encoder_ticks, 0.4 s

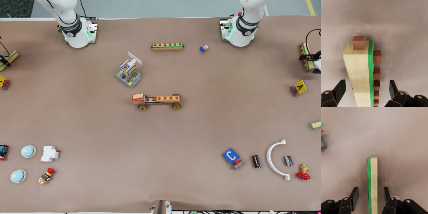R joints -24 24 -39 -139 38 153 -61, 185 -968 21, 1 1 -100, -55 -84 -1, 48. L joints 24 21 29 -139 23 140 37, 161 913 19, -49 3 -87, -6 -100 0, 77. Camera 861 37 1038, -35 -2 -94, -1 100 -2
1774,2323,1604,467,2476,3788,1355,48,2324,2285,2379,467,2307,3637,2467,77

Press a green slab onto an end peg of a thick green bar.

1775,2340,1607,473,2481,3796,1355,48,2323,2286,2380,465,2309,3640,2467,77
